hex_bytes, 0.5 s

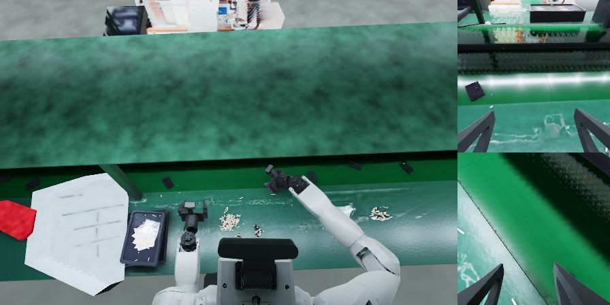R 177 1308 524, -53 75 40, 60 0 80, 56. L -191 1251 396, 2 33 94, 100 -1 -2, 89. Camera 1387, -2 88 47, 100 2 0

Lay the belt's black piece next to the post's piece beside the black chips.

6149B2817AE25FD4115D680080080080080080002E
